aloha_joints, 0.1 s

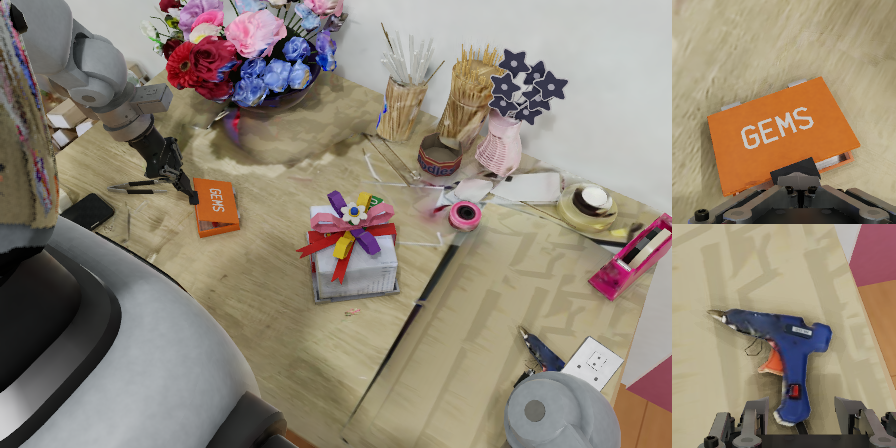R joints 59 -6 -128 134 112 -17 55, 347 -362 104, 48 -12 -87, -22 -98 1, 46. L joints 113 46 -19 -105 -79 0 22, 384 347 75, 14 -27 -95, -89 -46 0, 0. Camera -14 -225 848, 50 31 -81, 52 -85 0
[1.965, 0.804, -0.329, -1.840, -1.374, 0.002, 0.375, 0.00, 1.027, -0.106, -2.232, 2.343, 1.949, -0.299, 0.959, 0.45]

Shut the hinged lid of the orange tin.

[1.984, 0.772, -0.318, -1.822, -1.351, -0.039, 0.374, 0.00, 1.027, -0.106, -2.232, 2.343, 1.949, -0.299, 0.959, 0.47]
